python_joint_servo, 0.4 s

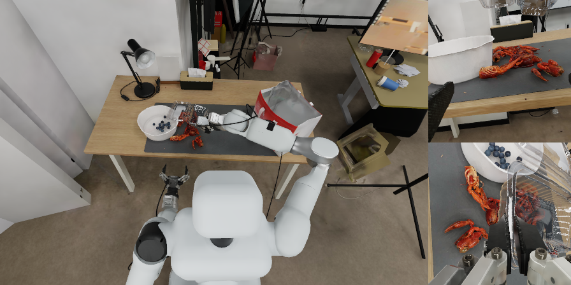R joints 36 58 -63 96 55 -40 -19, 593 102 218, 49 56 -67, 86 -17 49, 9. L joints 102 -70 -24 -131 -8 0 -14, 419 212 101, 100 -3 -6, -3 -100 -6, 100. Camera -148 37 1151, 56 -2 -83, 0 -100 2
right.servo_j([0.632, 1.008, -1.101, 1.668, 0.952, -0.699, -0.329])
right.gripper.move(0.009)
left.servo_j([1.781, -1.228, -0.421, -2.288, -0.131, -0.008, -0.247])
left.gripper.move(0.100)

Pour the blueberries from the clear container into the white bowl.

right.servo_j([0.746, 0.793, -1.378, 1.912, 0.633, -0.606, -0.333])
right.gripper.move(0.003)
left.servo_j([1.781, -1.221, -0.418, -2.287, -0.135, -0.009, -0.255])
